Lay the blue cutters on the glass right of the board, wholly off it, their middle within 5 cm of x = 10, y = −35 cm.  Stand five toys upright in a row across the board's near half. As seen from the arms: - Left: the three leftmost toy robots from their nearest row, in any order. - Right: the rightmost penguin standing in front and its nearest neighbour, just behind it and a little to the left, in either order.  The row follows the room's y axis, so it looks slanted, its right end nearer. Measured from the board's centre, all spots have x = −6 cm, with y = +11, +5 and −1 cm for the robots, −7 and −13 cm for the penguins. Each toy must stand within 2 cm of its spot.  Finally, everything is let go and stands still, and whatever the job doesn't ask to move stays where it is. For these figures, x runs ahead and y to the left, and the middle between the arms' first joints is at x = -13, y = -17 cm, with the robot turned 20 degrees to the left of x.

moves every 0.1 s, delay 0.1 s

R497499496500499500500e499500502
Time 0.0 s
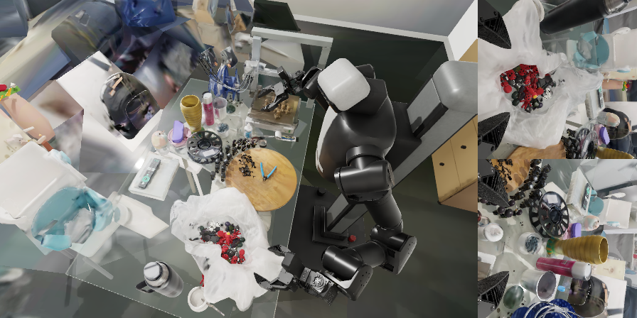C556 R523737494418557493490498599093e637730463 L516740299432559544554500584093e630720312

R488497486501495501500e496500508
R476493470502489503500e493500515
R467492454503484504500e489499522
R465493440504480504500e485497528
R468496427505477503500e483495533
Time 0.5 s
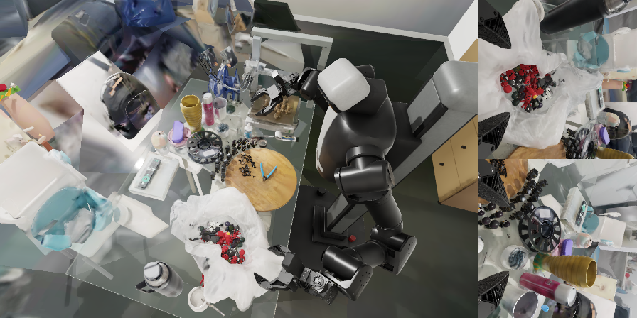C556 R510734477418553478470493595093e633729472 L516740299432559544554500584093e630720312

R476502418505476502500e481492536
R488510413505474501500e481488538
R502521415505474498500e481485539
R517532422505476495500e481482539
R529541432506478493500e483478538
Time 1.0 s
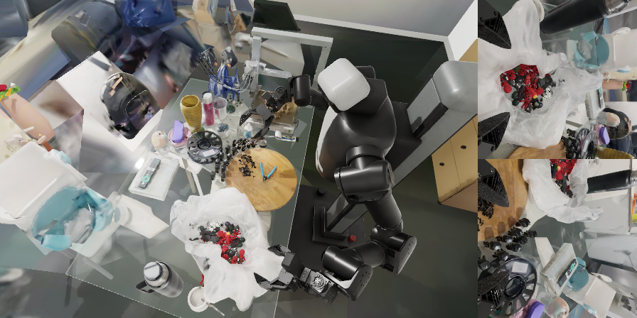C556 R506740435434556450433485573093e625723490 L516740299432559544554500584093e630720312

R540549447506481491500e485476536
R548553463506484489500e488474533
R552555479507488488500e490474530
R551552492507491488500e492475526
R549546501506493488500e494477521
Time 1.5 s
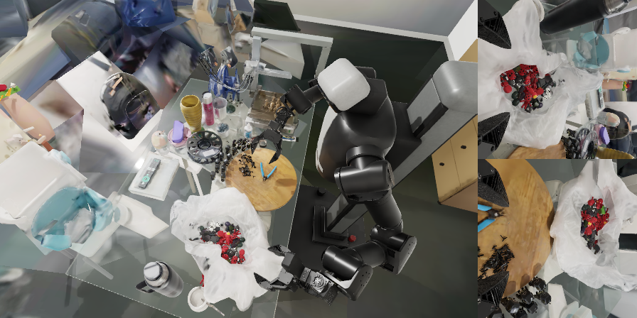C556 R529766418460571443415493552093e619711506 L516740299432559544554500584093e630720312

R541537507506496490500e497480517
R531528509505498493500e498485512
R519516506503499496500e499490507
R508507503e500496503
R502502501
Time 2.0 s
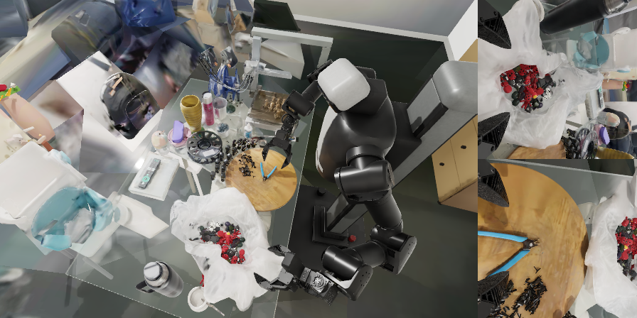C556 R542778420470579446412499548093e618704512 L516740299432559544554500584093e630720312

hold
hold
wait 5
R499506497500504500460
R498512494500507500460
R500514492499509499460
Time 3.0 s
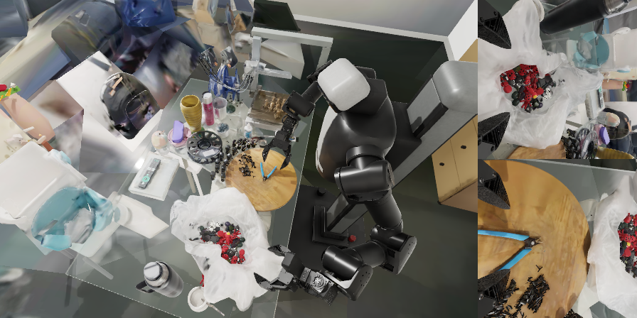C556 R542780420467579448415498553069e618706511 L516740299432559544554500584093e630720312

R500514493499509499460
R501510495499506499474
R500508498499503499485
R499507500500502500495
R499507499
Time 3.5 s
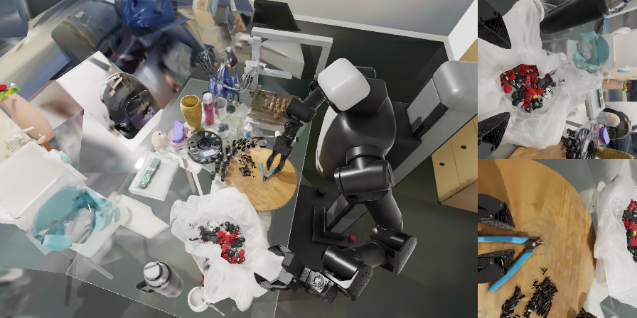C556 R542786419462579452421500561030e621711506 L516740299432559544554500584093e630720312

R500506497
R500506498
R500505499499501500500
R501505498
R501505499
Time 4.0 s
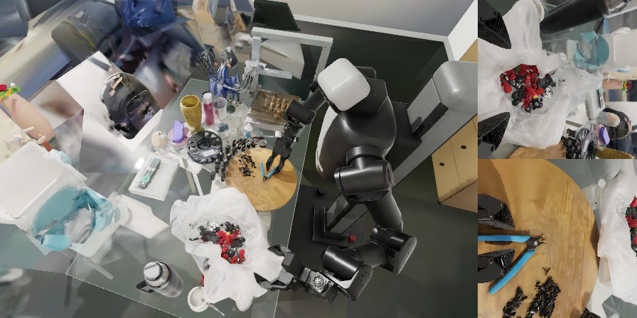C556 R542789418462579451421500561030e621711506 L516740299432559544554500584093e630720312

R500502499
hold
hold
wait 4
R499500500500500500470
R499500500500500500470
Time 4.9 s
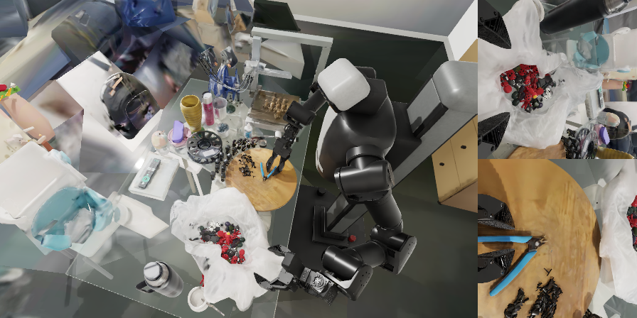C556 R542789418462579451421500562020e622712505 L516740299432559544554500584093e630720312

R500500500500500500481
R500500500500500500490
R500500500500500500490
R500500500500500500490
R500493501500502500490
R501485502500504500490
R502483504500507500490
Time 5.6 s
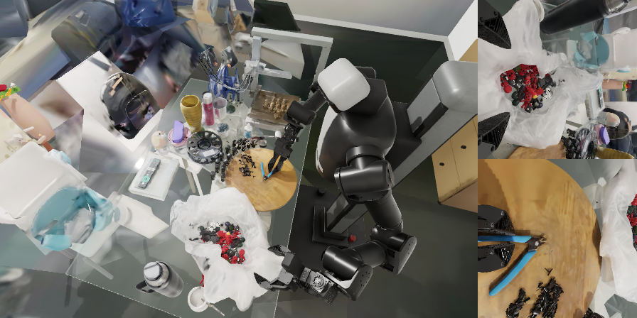C556 R542787418461579452423500564011e624711505 L516740299432559544554500584093e630720312

R504486507500508501490
R509489511500511500490
R512491515500514500490
R515494518500517500490
R518497519500518499490
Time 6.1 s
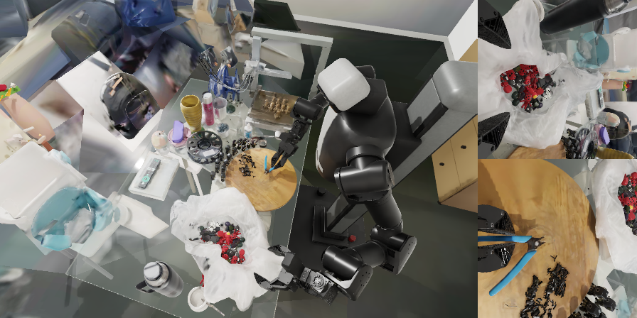C556 R546782425450578463440499580011e635709504 L516740299432559544554500584093e630720312

R519500519500518499490
R517500518499519500490
R518501517499519499490
R519501517500519498490
R517500517500519499490
